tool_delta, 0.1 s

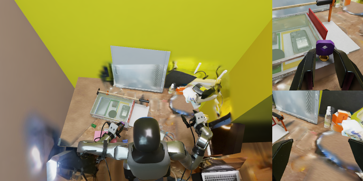R 303 965 385, -39 30 87, 92 4 40, 82. L -121 1061 349, 58 32 75, 80 -2 -60, 25. Camera 1156, -2 87 50, 100 2 0

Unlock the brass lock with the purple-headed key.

R500500500 L499504499520499494475
